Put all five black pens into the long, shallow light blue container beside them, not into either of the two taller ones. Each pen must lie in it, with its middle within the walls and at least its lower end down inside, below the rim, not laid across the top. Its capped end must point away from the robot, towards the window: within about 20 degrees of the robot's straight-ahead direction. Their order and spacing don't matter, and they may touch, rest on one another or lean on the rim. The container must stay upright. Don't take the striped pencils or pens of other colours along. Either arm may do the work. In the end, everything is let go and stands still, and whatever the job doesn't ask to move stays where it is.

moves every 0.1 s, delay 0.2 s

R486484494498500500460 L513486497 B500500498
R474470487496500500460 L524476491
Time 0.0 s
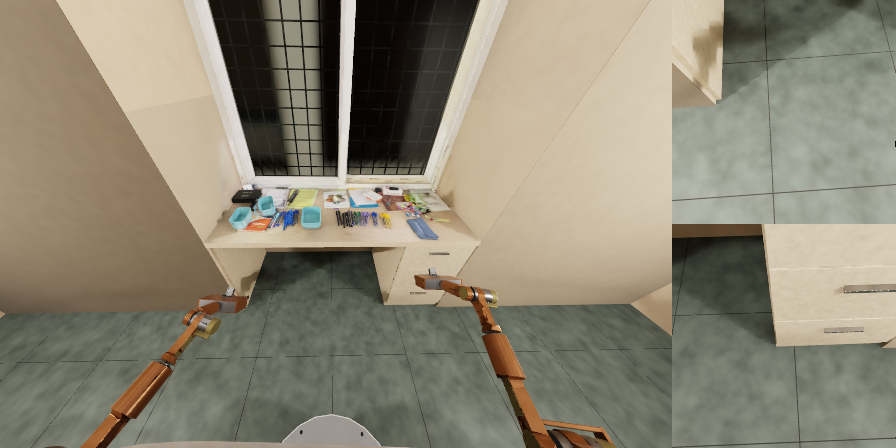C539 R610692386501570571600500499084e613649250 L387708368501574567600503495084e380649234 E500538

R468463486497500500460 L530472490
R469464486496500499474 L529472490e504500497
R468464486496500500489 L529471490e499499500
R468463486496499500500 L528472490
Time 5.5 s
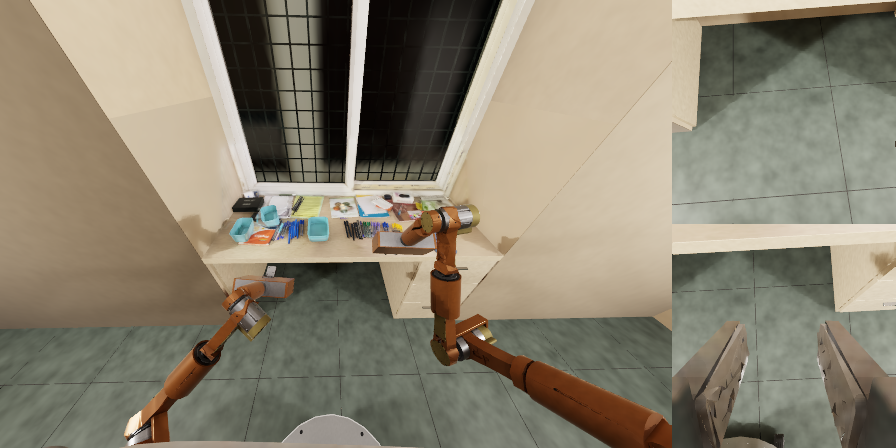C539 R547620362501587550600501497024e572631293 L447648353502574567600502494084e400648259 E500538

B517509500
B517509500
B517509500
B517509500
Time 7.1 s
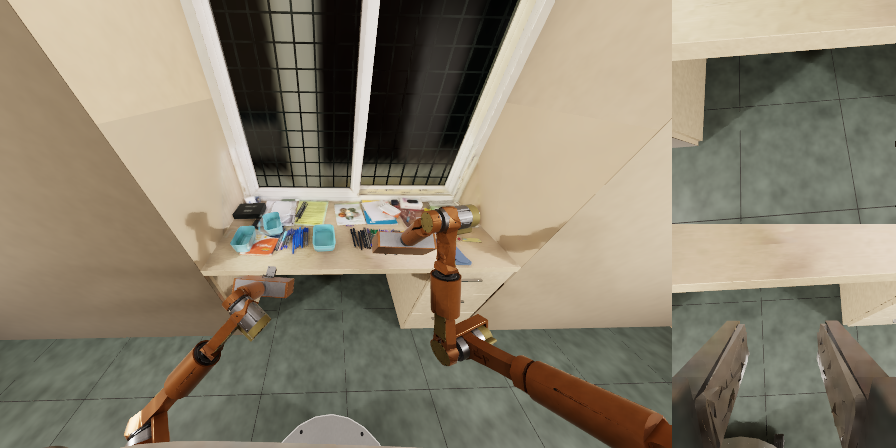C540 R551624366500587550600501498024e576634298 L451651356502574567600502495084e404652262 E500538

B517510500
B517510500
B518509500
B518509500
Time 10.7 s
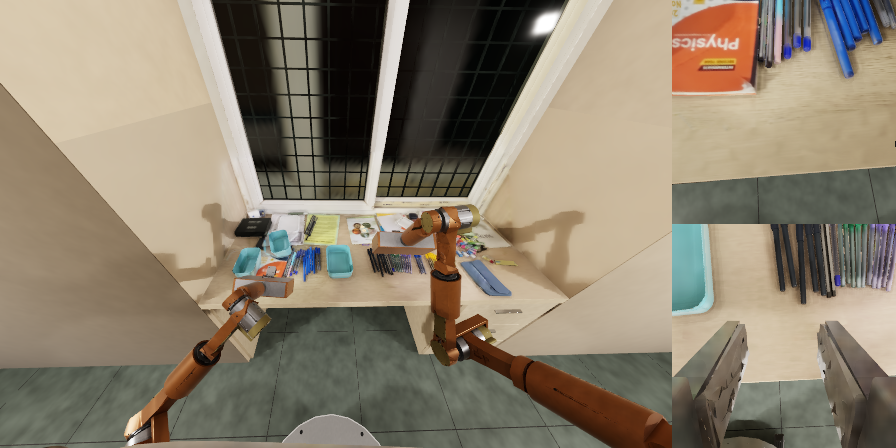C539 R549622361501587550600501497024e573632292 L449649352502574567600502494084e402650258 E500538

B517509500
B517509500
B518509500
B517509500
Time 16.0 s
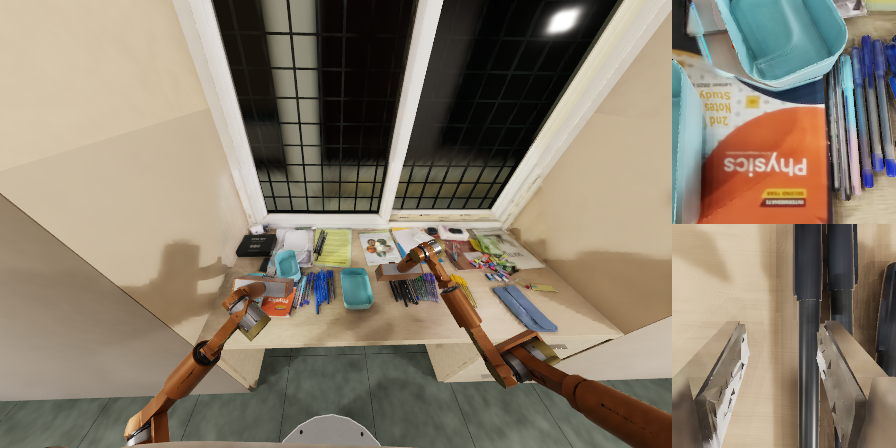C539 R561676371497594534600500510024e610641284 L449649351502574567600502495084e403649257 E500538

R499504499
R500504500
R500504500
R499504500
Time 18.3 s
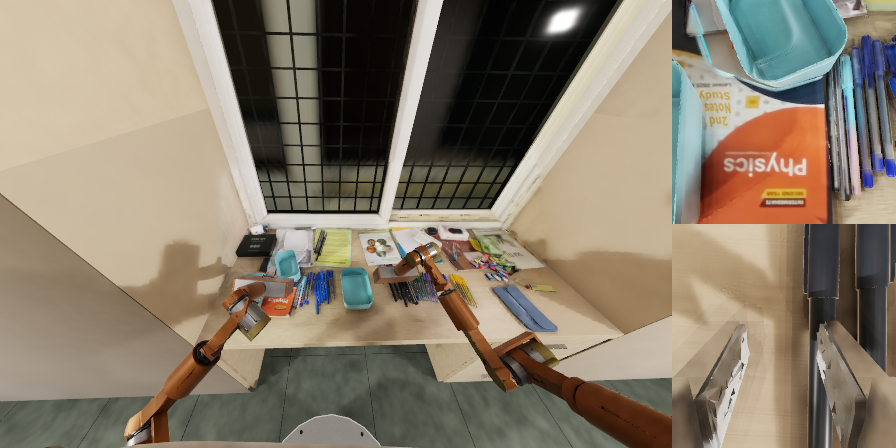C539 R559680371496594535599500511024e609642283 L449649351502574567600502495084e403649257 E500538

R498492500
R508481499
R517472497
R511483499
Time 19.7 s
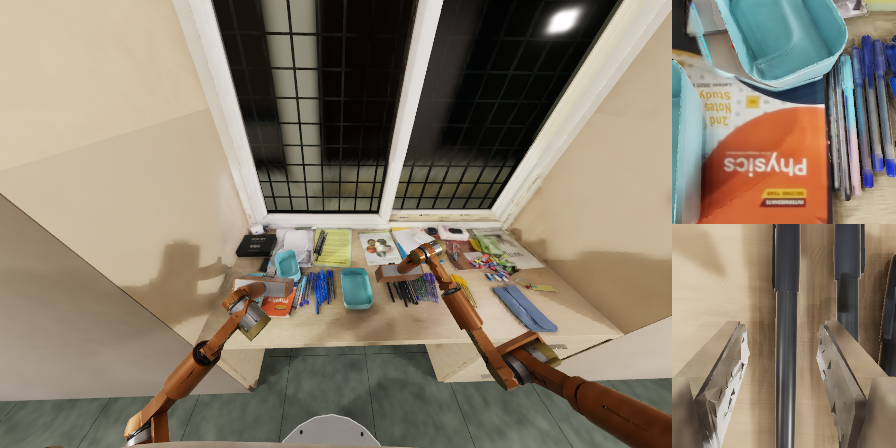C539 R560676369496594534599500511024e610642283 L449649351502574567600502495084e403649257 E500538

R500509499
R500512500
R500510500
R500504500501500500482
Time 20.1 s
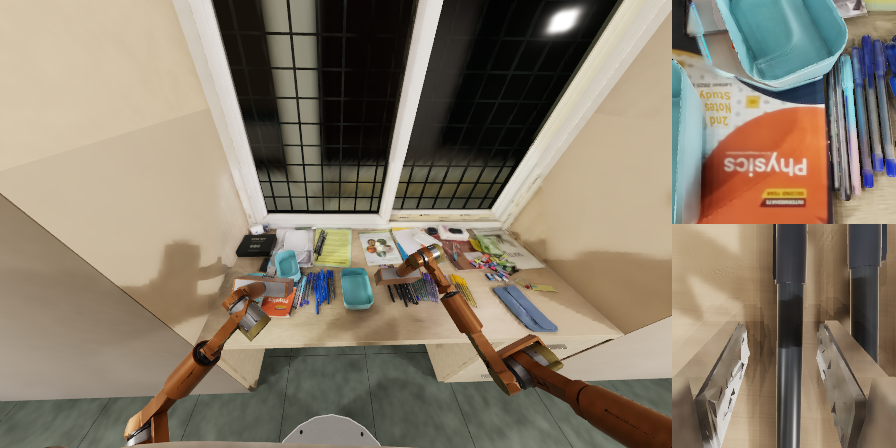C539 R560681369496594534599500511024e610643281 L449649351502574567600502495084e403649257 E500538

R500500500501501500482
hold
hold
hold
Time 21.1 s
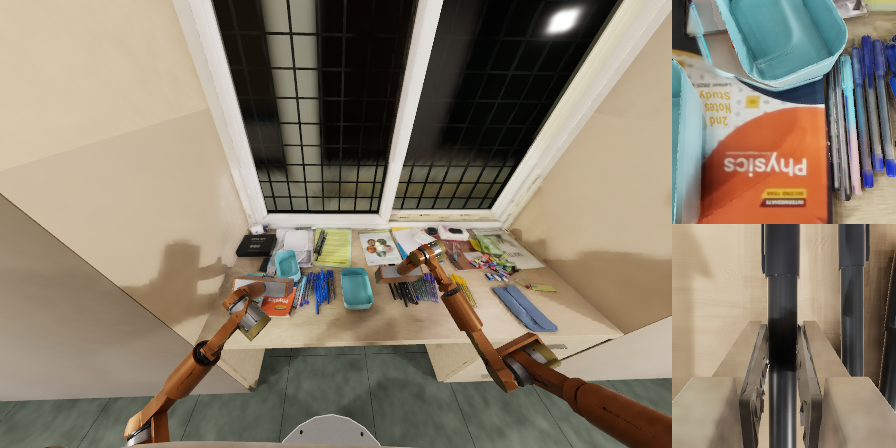C539 R560673368497594534599500510008e609642283 L449649351502574567600502495084e403649257 E500538

R495492500
hold
hold
hold
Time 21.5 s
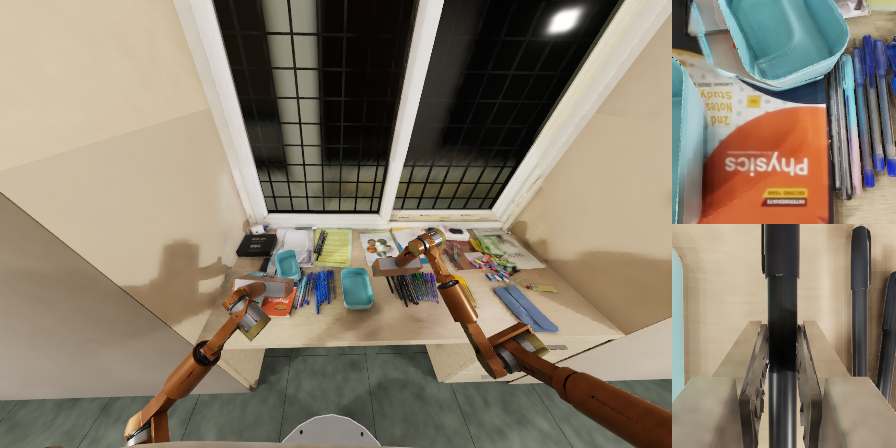C539 R555664368496594535599500511008e604639288 L449649351502574567600502495084e403649257 E500538

R475502498499500501500e485497506
R420503492498501501500e451489515
R383500484e426481520
R402495484502499499500e438482514
R457495492e472490506
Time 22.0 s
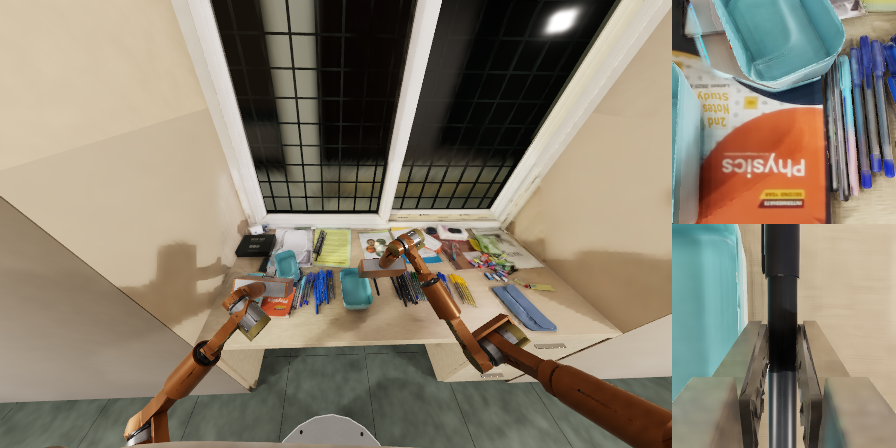C539 R535666365496594533600501509008e595637292 L449649351502574567600502495084e403649257 E500538

R490497498
hold
hold
hold
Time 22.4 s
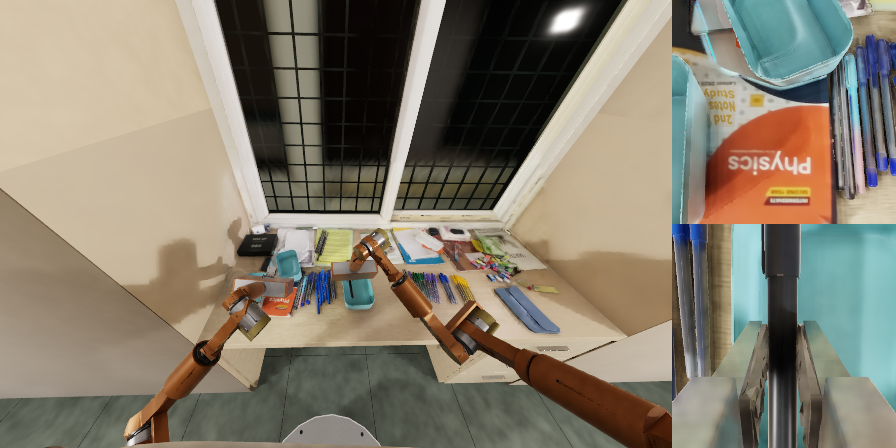C539 R516664362496594535600500510008e581633295 L449649351502574567600502495084e403649257 E500538

hold
R501506500500501500500
R502512500
R503515499499502500500
R503515499
R502514500500502500500
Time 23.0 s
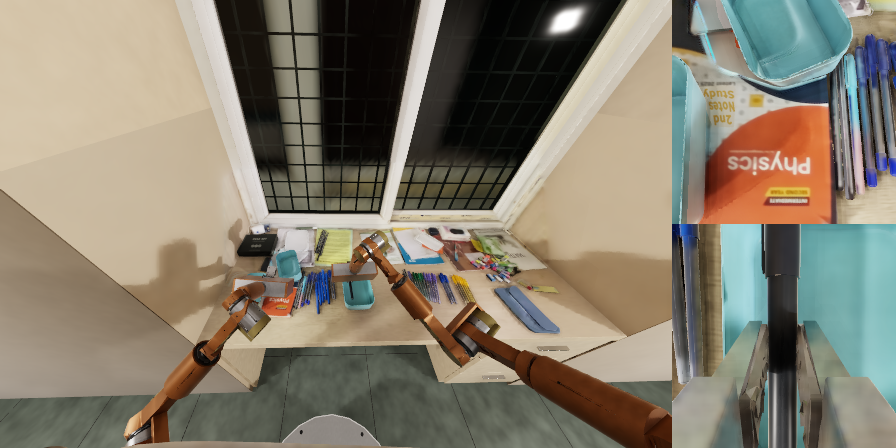C539 R517667363497594534600500508008e582634294 L449649351502574567600502495084e403649257 E500538

R501508500
R502508499
R502512499500501500500
R502515499500502500500
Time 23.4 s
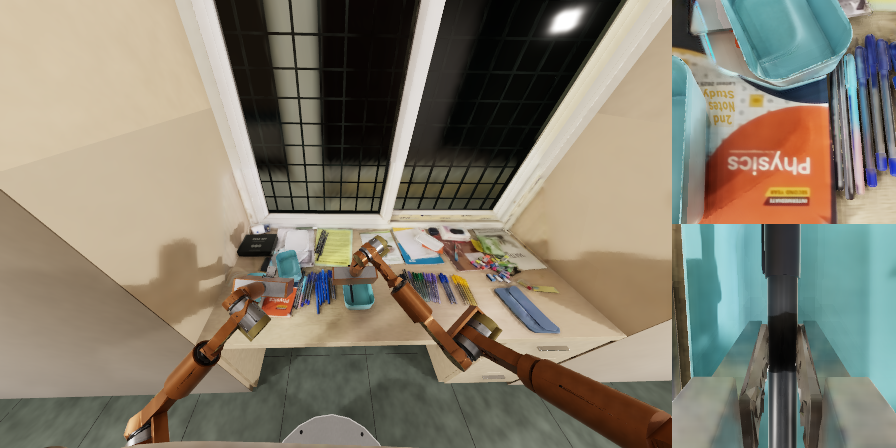C539 R518672363498594534600500506008e583635292 L449649351502574567600502495084e403649257 E500538

R502515500
R502514499500502500500
R502508499
R501507500
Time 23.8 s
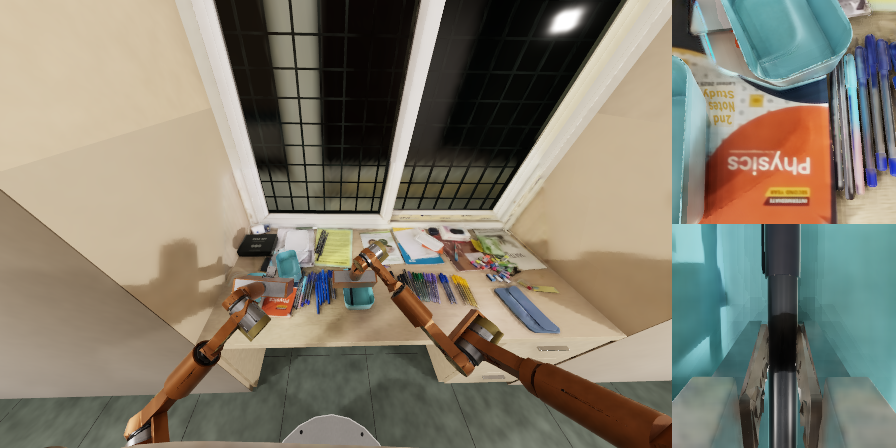C539 R518677363498594534600500504008e583637290 L449649351502574567600502495084e403649257 E500538

R500508500
R500505500500500500509
R500501500500500500509
hold
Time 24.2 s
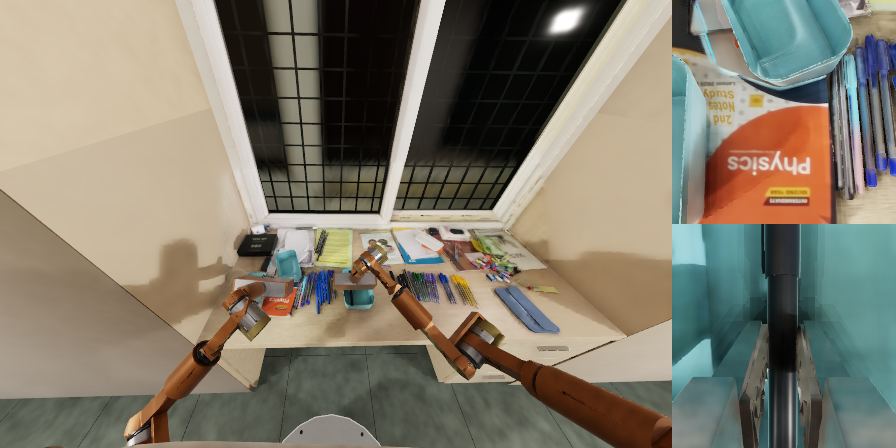C539 R519680362499594534600500503010e584637289 L449649351502574567600502495084e403649257 E500538

hold
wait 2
R500480500500500500506
R500460500500500500506
R505453501
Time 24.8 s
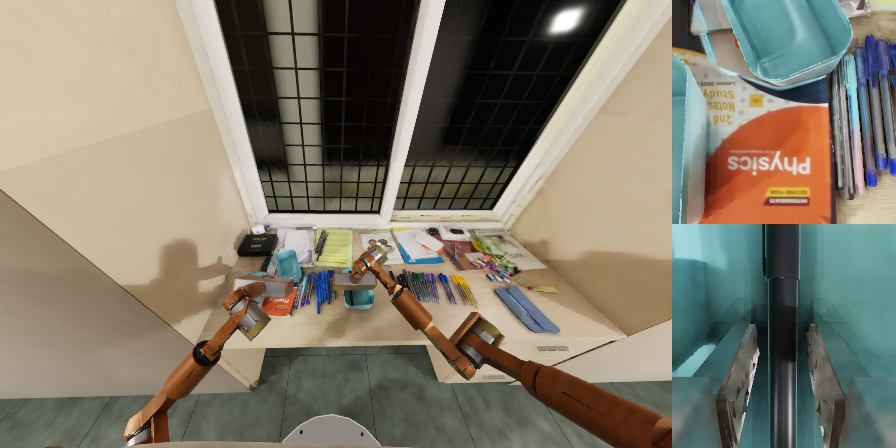C539 R519680362499594534600500503018e584637289 L449649351502574567600502495084e403649257 E500538

R512455501
R508474501
R502492501
hold
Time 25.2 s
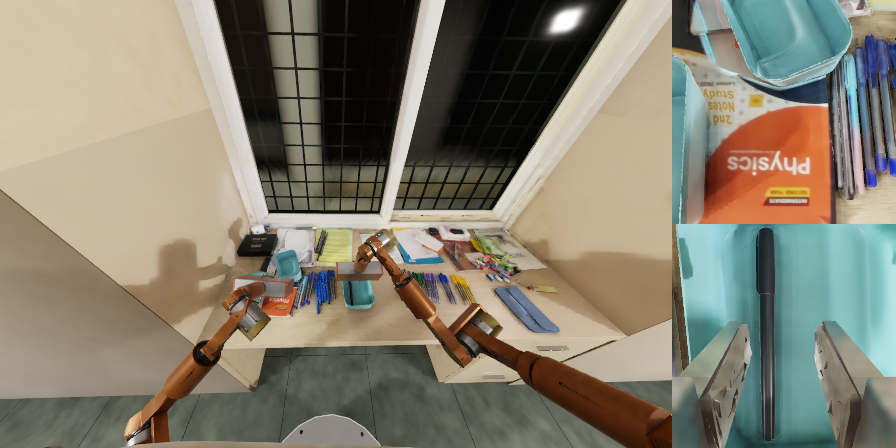C539 R522663362499594534600500503022e583634294 L449649351502574567600502495084e403649257 E500538

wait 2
R513504504e511503499
R545513513499498501500e537508498
R581520521498496501500e566512494
R602519521499496500500e581510489
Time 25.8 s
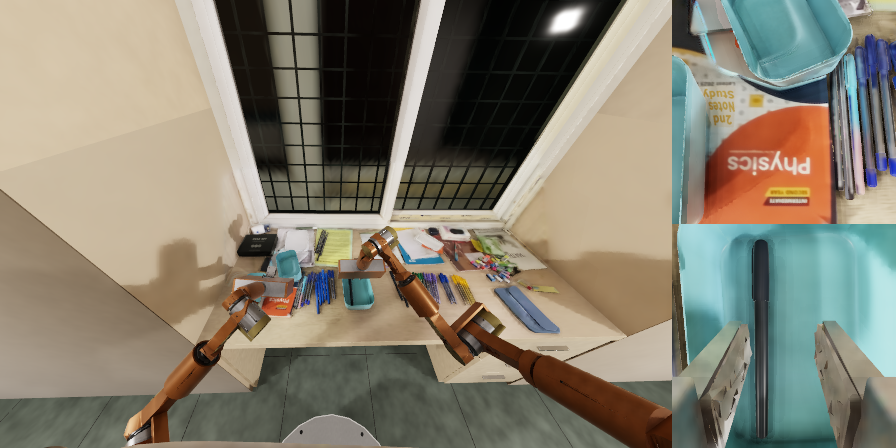C539 R526663363498594534600501505022e588634294 L449649351502574567600502495084e403649257 E500538

R596513515501497499500e577505486
R566506508502498499500e553501488
R528502503e522500494
R506501500
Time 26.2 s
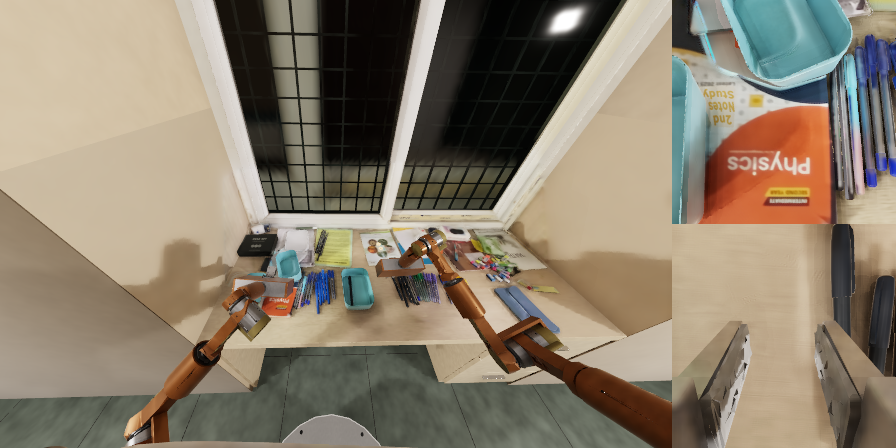C539 R563669371496594534600500509022e615638290 L449649351502574567600502495084e403649257 E500538

hold
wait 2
R500505500
R499511500500499500500
R500514500500498500500
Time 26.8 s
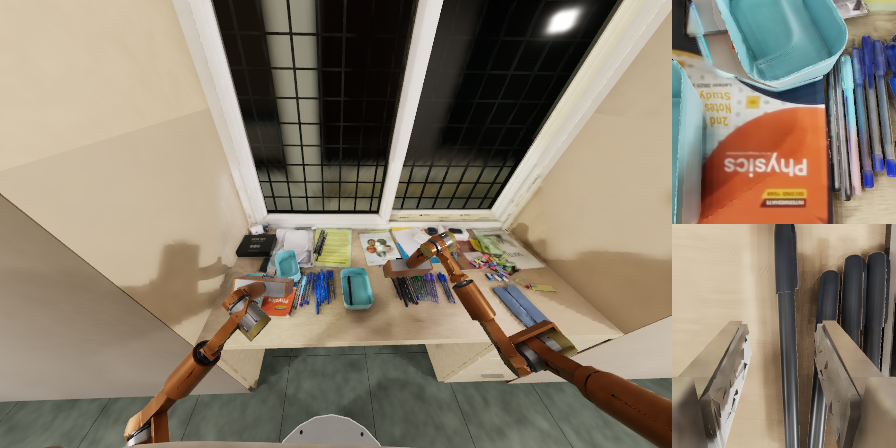C539 R567670371496594535599500510022e620638288 L449649351502574567600502495084e403649257 E500538

R500515500
R500515500499499500500
R500515500499498500500
R500513500
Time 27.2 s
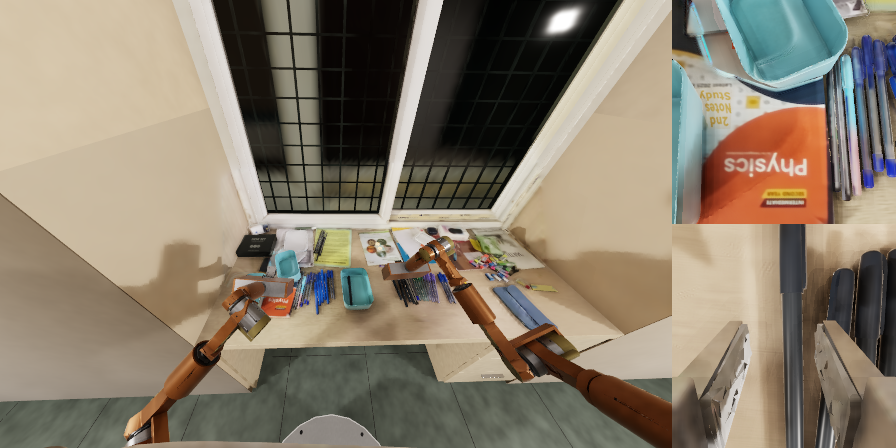C539 R567675371495594535599500512022e621639287 L449649351502574567600502495084e403649257 E500538

R500513500
R500514500
R500510499
R500504499500500500484
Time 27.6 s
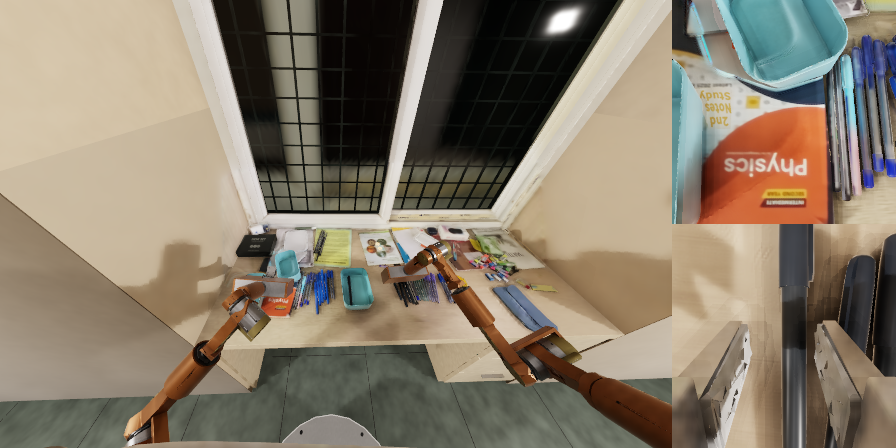C539 R567681372495594534599501514022e621640285 L449649351502574567600502495084e403649257 E500538

R500500500500500499484
hold
hold
hold
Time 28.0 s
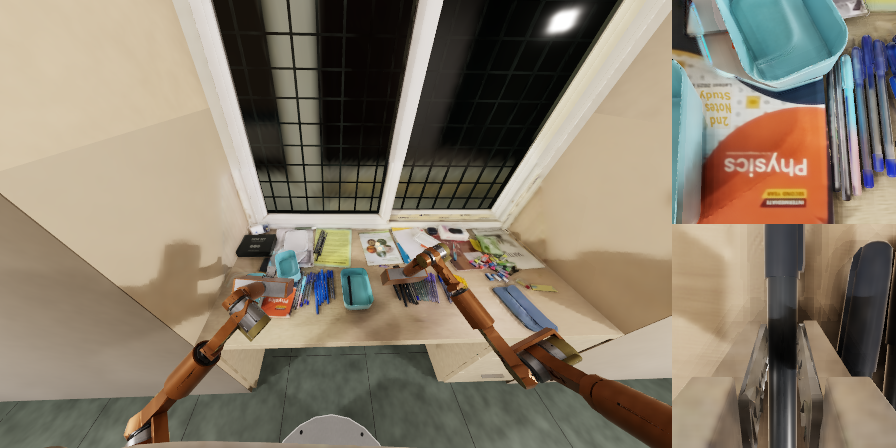C539 R567682371495594534599500514009e621640284 L449649351502574567600502495084e403649257 E500538

hold
R499481500
R499462500
R491455500
R483456497
R489474499
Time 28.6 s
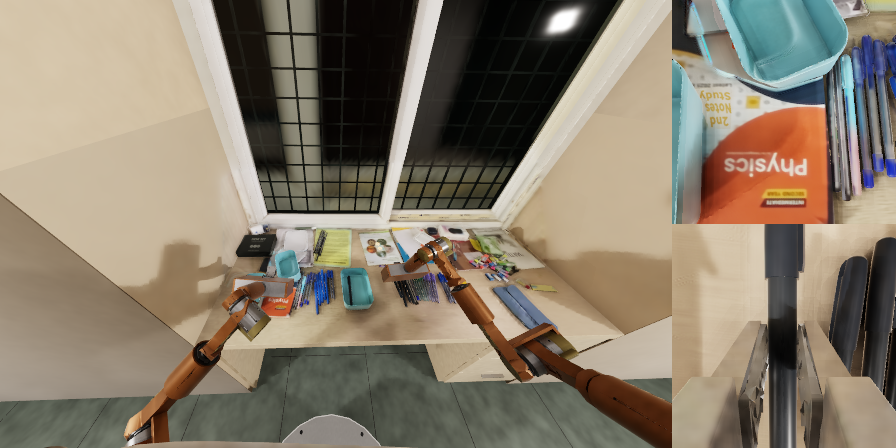C539 R566673370496594533599499514008e620639288 L449649351502574567600502495084e403649257 E500538

R495492500
hold
hold
hold
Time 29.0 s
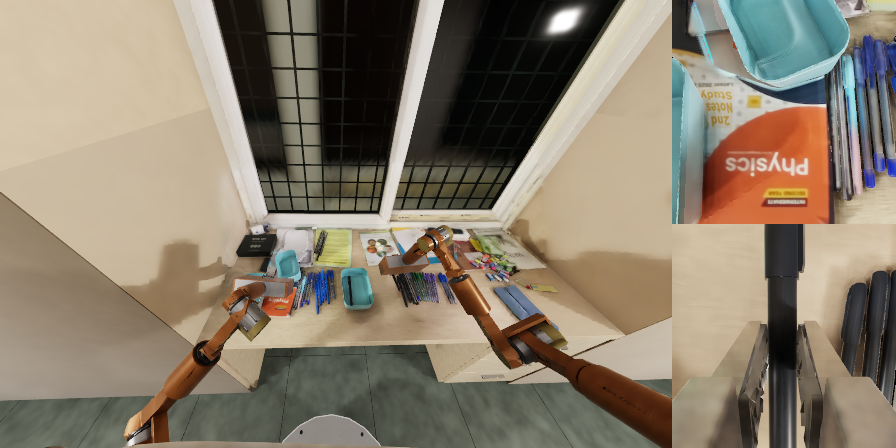C539 R562664370495594534599500515008e616636293 L449649351502574567600502495084e403649257 E500538

R480501498e487500503
R435503490499502501500e456498509
R402501482500502501500e433494513
R416496483e443493510
R462496492e474496504
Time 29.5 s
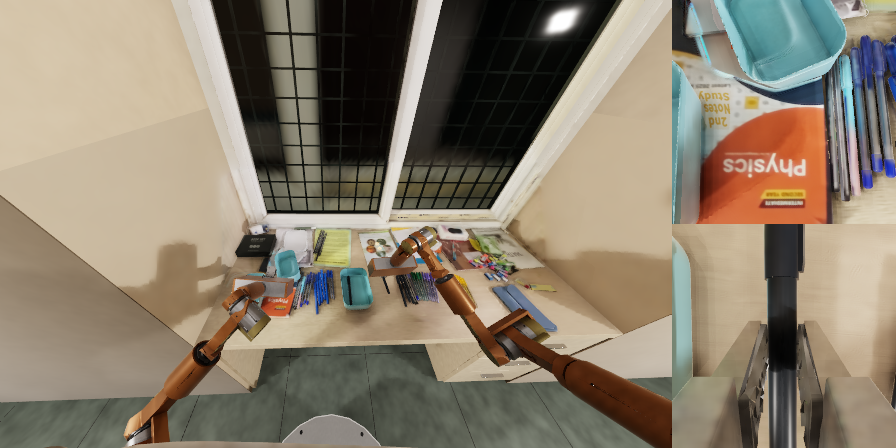C539 R546666367496594533599500511008e607636294 L449649351502574567600502495084e403649257 E500538

R493498499
hold
hold
hold
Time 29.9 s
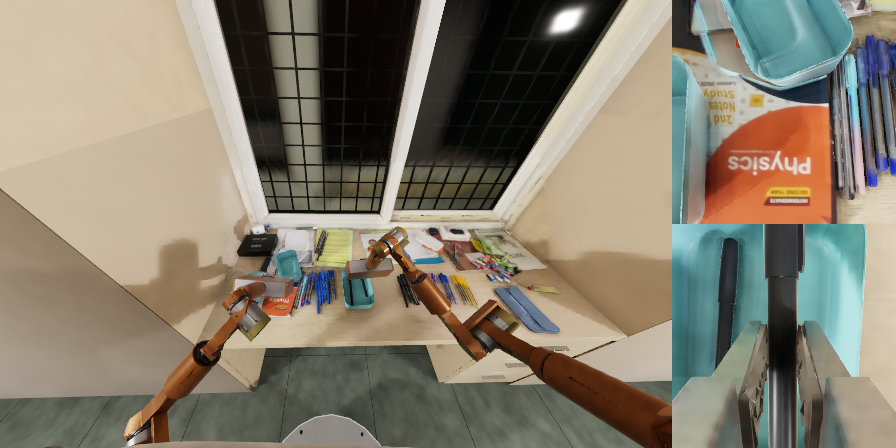C539 R529664364495594534599501512008e594634297 L449649351502574567600502495084e403649257 E500538

hold
R501506500501501500500
R501512500501502500500
R502515499500503500500
R502514499
R502514498500502500500
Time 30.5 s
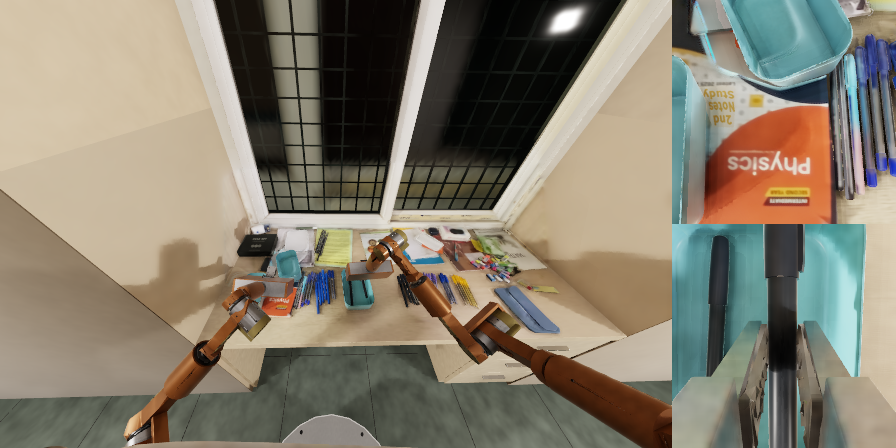C539 R530667365496594535599501510008e595635295 L449649351502574567600502495084e403649257 E500538

R501509499e495504491
R501509499500502500500e494504491
R501512499
R502514499499502500500
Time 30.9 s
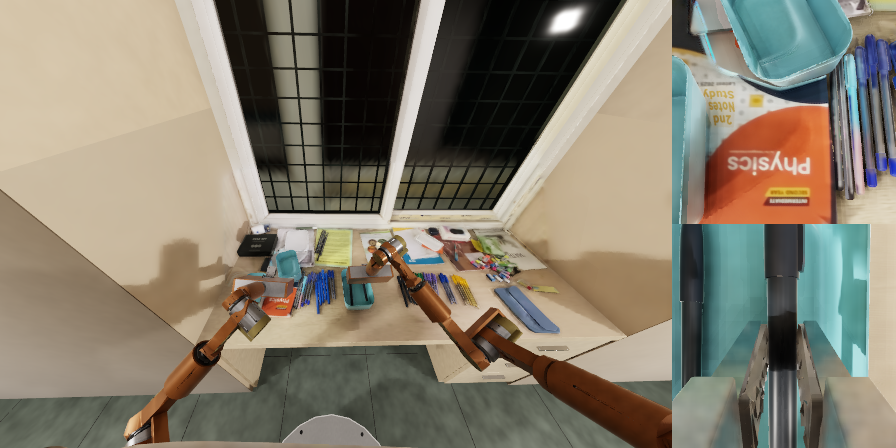C539 R531672364497594535600500507008e595637292 L449649351502574567600502495084e403649257 E500538

R502514499499502499500
R502514499500502500500
R501509499
R501507499
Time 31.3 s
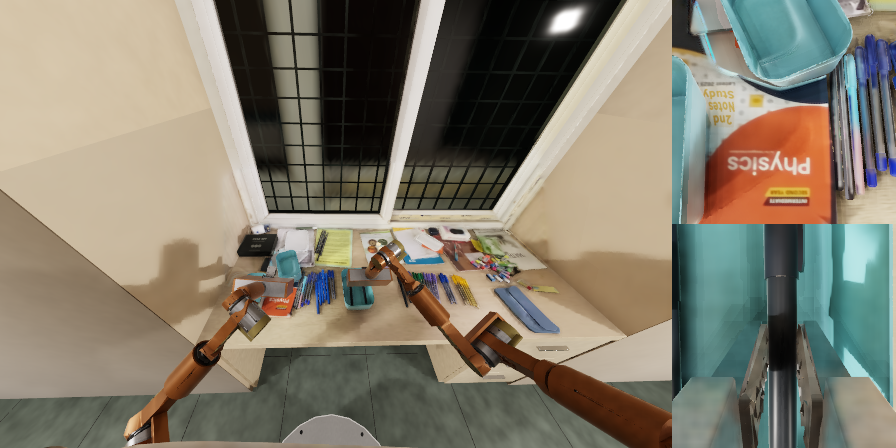C539 R532677364498594534600500504008e595639290 L449649351502574567600502495084e403649257 E500538

R500508500
R500506500500500500508
R500502500500500499508
hold
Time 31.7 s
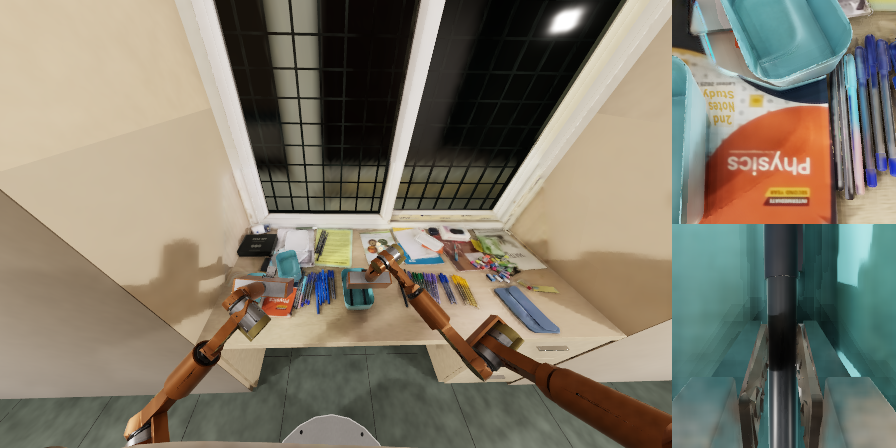C539 R532681364498594534600501504010e595639288 L449649351502574567600502495084e403649257 E500538

hold
hold
hold
R501480500500500500507
R500460500500500500507
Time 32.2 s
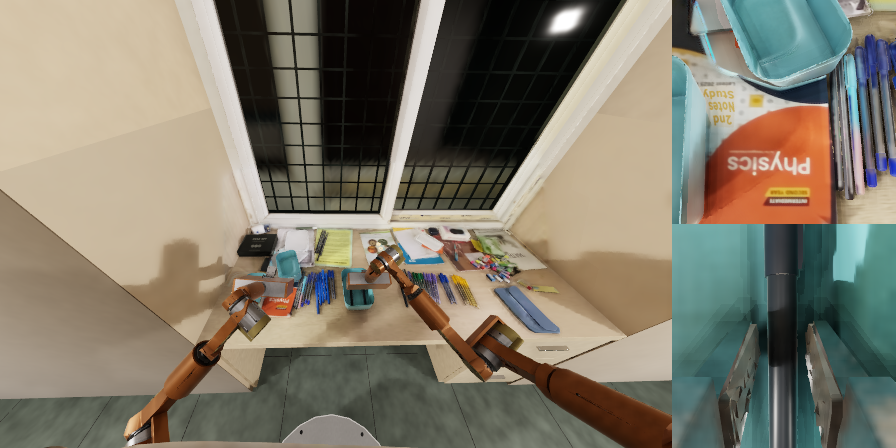C539 R532681364499594534600500504015e595639289 L449649351502574567600502495084e403649257 E500538

R505453501
R512454501e497493511
R508474501e497496505
R502493500
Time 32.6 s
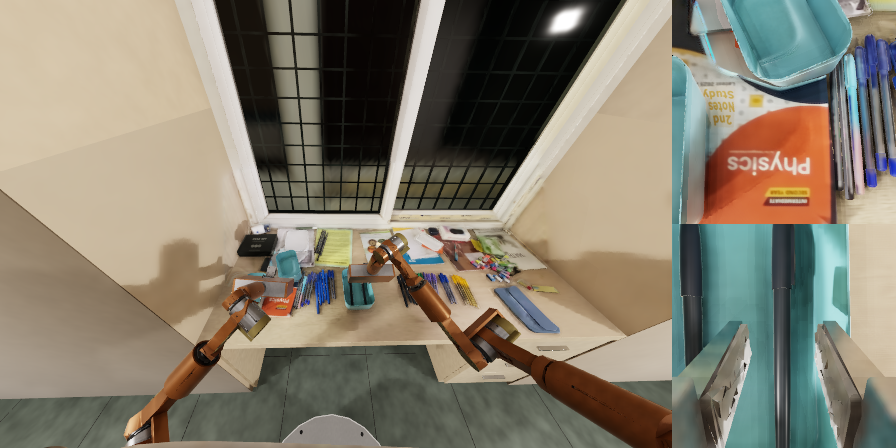C539 R534666363499594534600500504022e594637293 L449649351502574567600502495084e403649257 E500538

hold
hold
hold
hold
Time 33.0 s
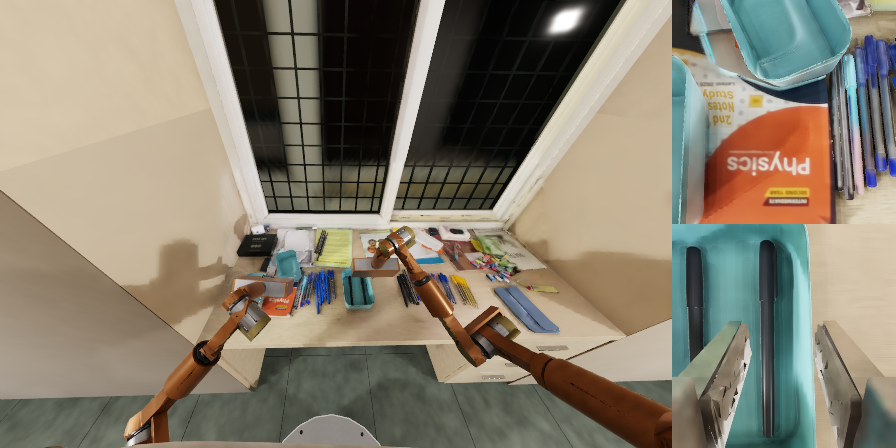C539 R535661364499594535600500503022e595636293 L449649351502574567600502495084e403649257 E500538

R521507503499499501500e517505495
R569519508499497501500e554513482
R608524508500496500500e582515469
R595517503501497499500e570509471
R545507499e533503485
R509502499
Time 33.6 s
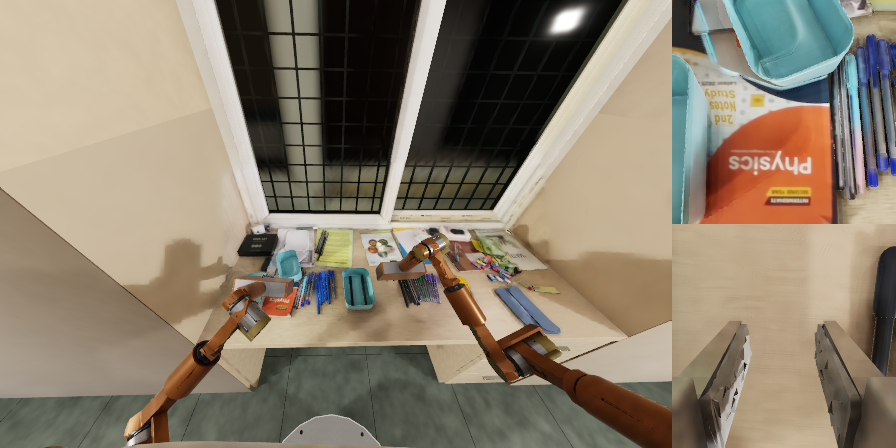C539 R565669366497594534600501508022e613640286 L449649351502574567600502495084e403649257 E500538

R499500500
hold
hold
hold
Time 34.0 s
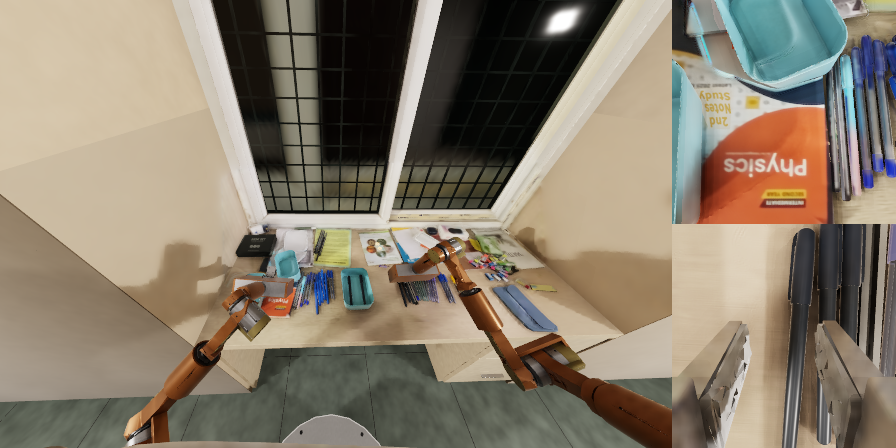C539 R571670365497594534600500509022e620641283 L449649351502574567600502495084e403649257 E500538

R499506500500502500500
R498512500500503500500
R497514500500503500500
R498514500500503500500
R498514500500503500500
R498514500500503500500
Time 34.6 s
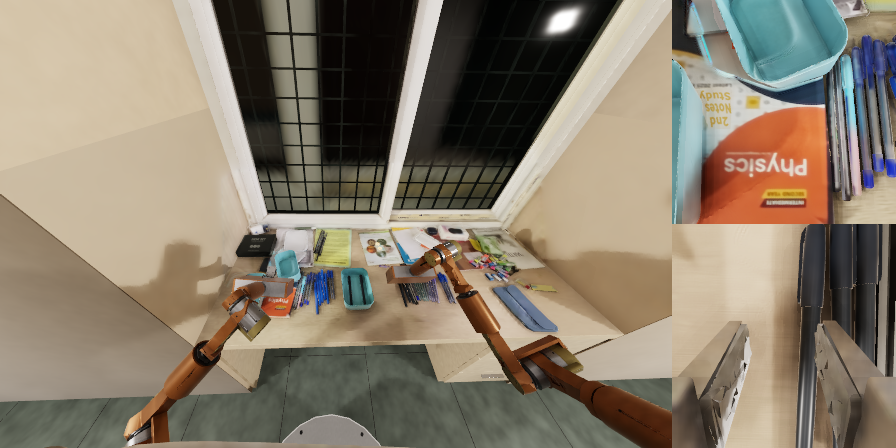C539 R570673366498594535600500505022e619642281 L449649351502574567600502495084e403649257 E500538

R498511500500503500500
R499510500
R499510500
R496506500
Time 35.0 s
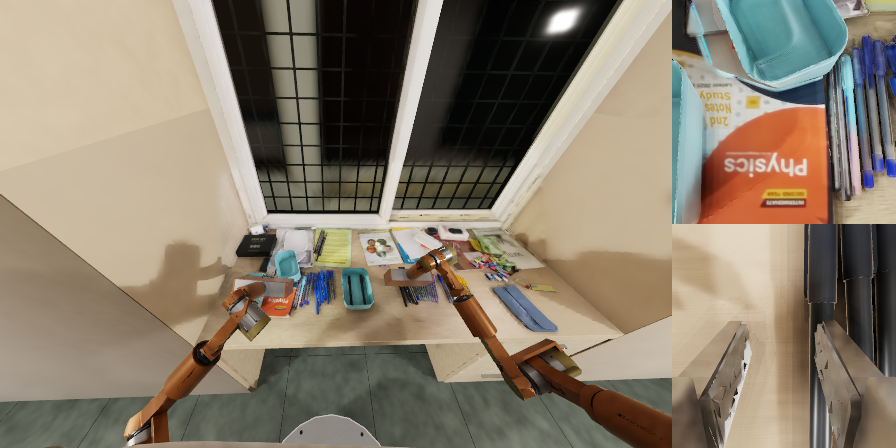C539 R570679366499594535600501501022e618643279 L449649351502574567600502495084e403649257 E500538

R493501500
R492501500
R492501500
R495496499
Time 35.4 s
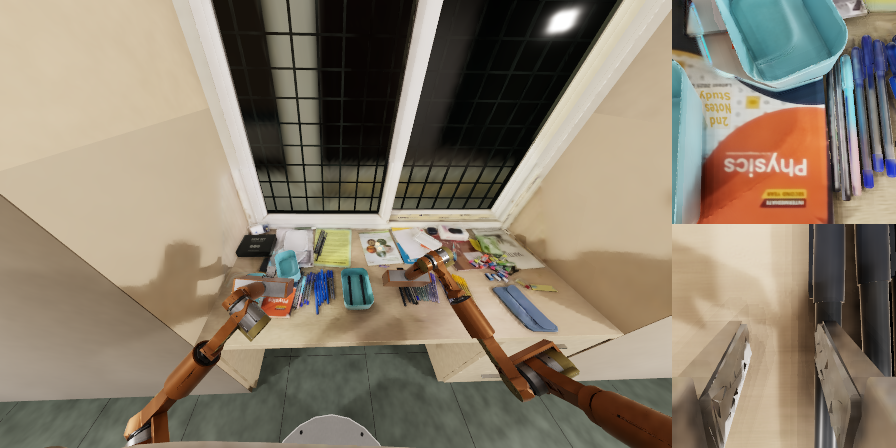C539 R568680367499593536600500501022e617643279 L449649351502574567600502495084e403649257 E500538

R498492499
R507482498
R515472496
R511482498
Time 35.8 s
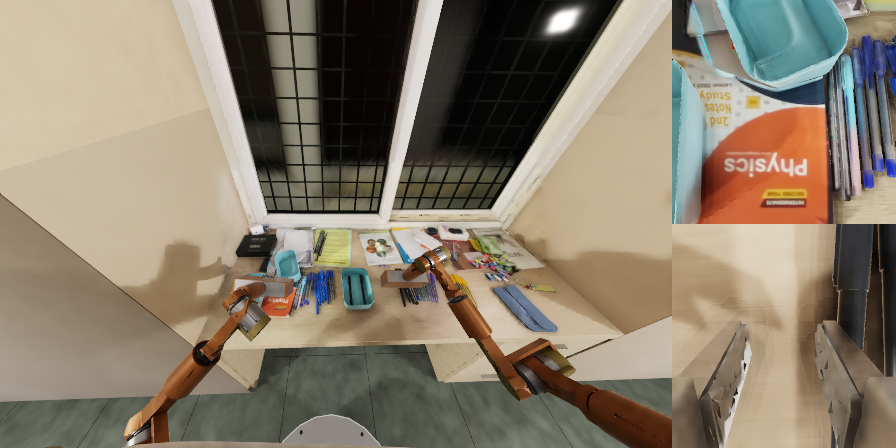C539 R567679365499594534600500501022e616643279 L449649351502574567600502495084e403649257 E500538

R503496500
hold
hold
hold
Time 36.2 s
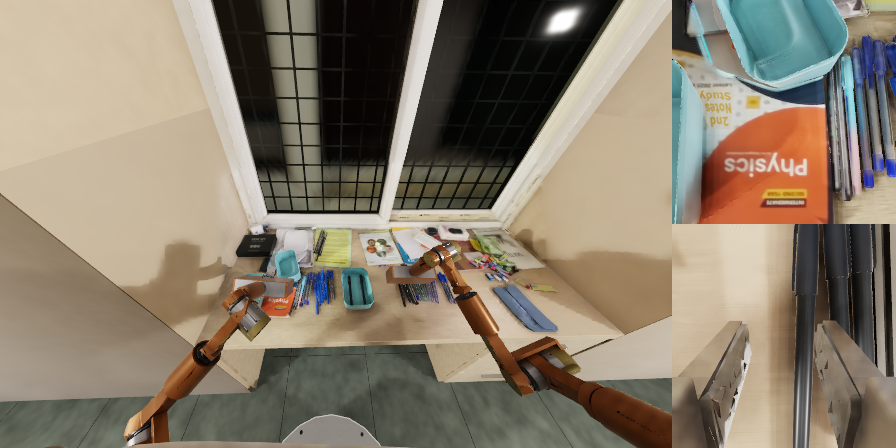C539 R570672365500594535600500500022e618642281 L449649351502574567600502495084e403649257 E500538

R499506501
R499511502500502500500
R498514502499503500500
R498514502499503500500
R499510501
R499508500
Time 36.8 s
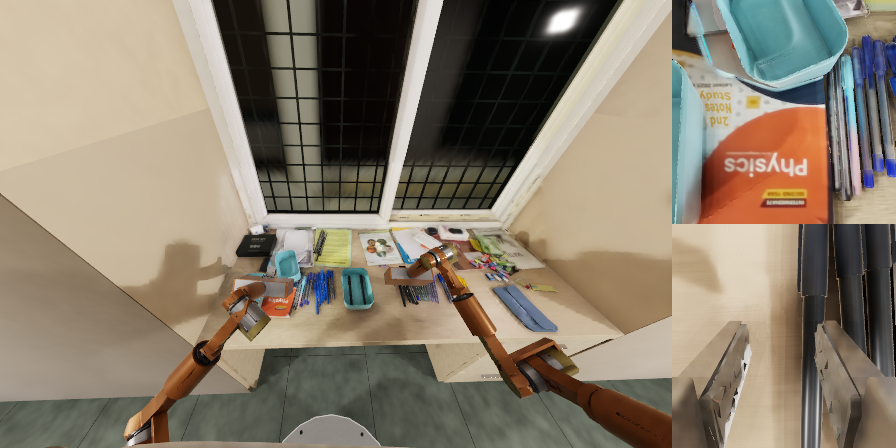C539 R570677366500594534600501498022e617643280 L449649351502574567600502495084e403649257 E500538

R499509500
R496506500
R493502500
R492501500
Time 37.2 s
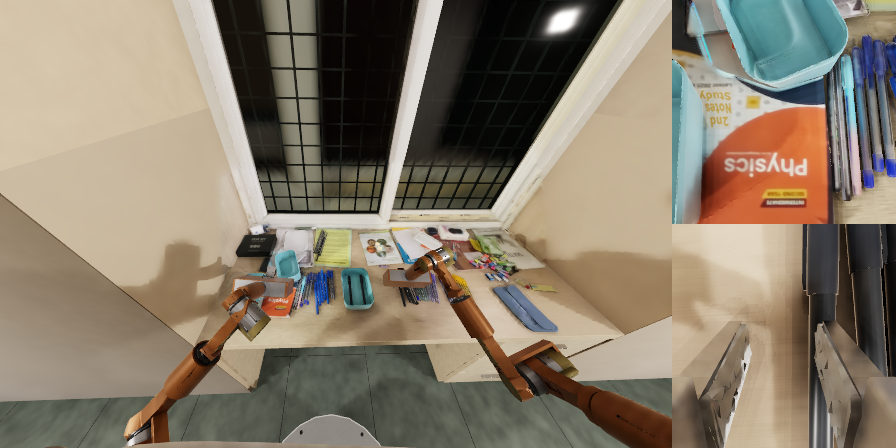C539 R569680366501594534600500497022e616643279 L449649351502574567600502495084e403649257 E500538

R492501500
R495496500
R498492499
R507482497
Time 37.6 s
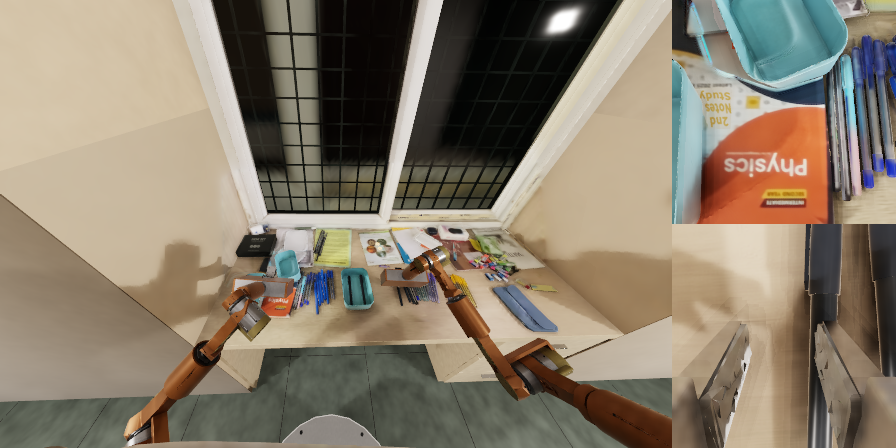C539 R567680367501594535600500497022e614643280 L449649351502574567600502495084e403649257 E500538

R515473495
R511482498
R503496500
hold
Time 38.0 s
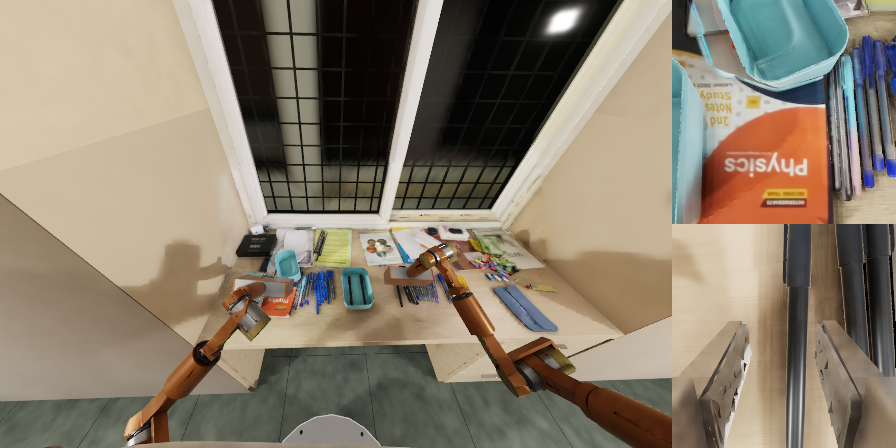C539 R569673364501594534600500497022e616643281 L449649351502574567600502495084e403649257 E500538

hold
R500506499
R501511499
R501514499
R501515500500501500500
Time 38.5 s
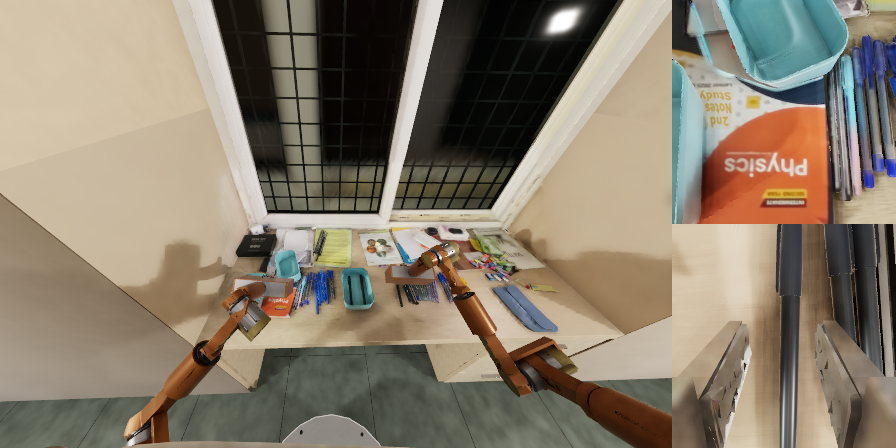C539 R570674365501594534600501497022e617642280 L449649351502574567600502495084e403649257 E500538

R501513499
R501512499
R500514500
R500510500
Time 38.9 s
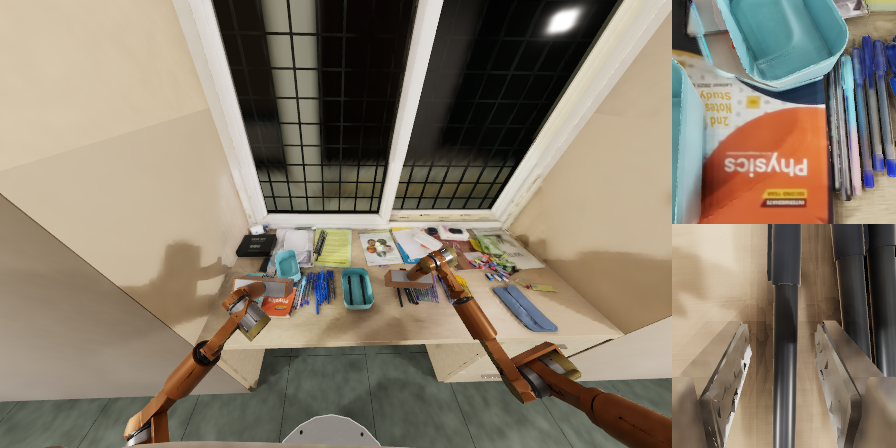C539 R570679364501594534600501496022e617643278 L449649351502574567600502495084e403649257 E500538

R500503499500500500484
R500500500500500500484
hold
hold
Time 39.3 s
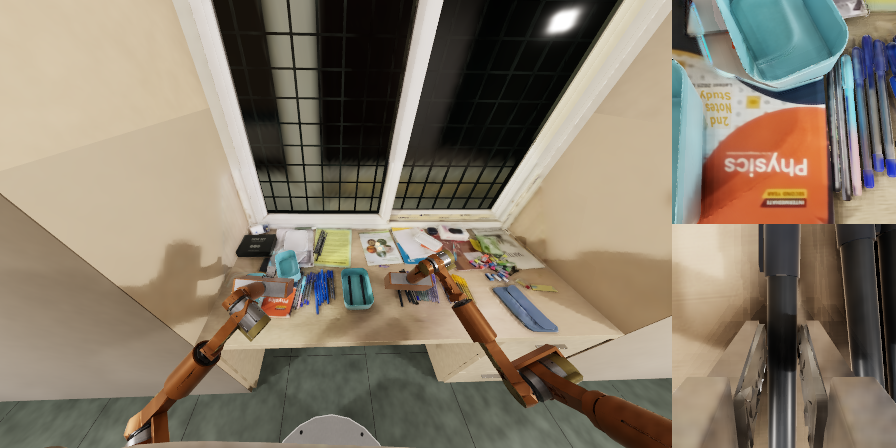C539 R571683364501594534600500496009e617644277 L449649351502574567600502495084e403649257 E500538

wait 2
R499481500
R499462500
R490455501
R482456501
